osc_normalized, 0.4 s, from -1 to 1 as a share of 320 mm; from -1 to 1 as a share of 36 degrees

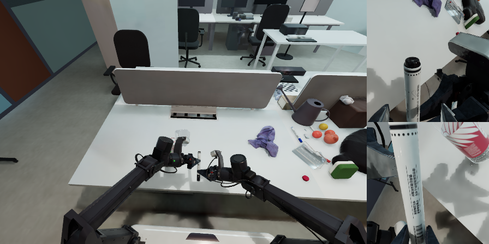R 266 11 191, 26 88 -39, 49 -47 -73, 14. L 298 41 236, 32 -81 -49, -46 -59 66, 46. Camera -58 77 851, 70 3 -72, 5 -100 0

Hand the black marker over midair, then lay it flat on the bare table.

[0.000, 0.000, 0.000, 0.000, 0.000, 0.000, 1.00, 0.014, -0.027, -0.019, 0.000, 0.000, 0.000, -0.03]
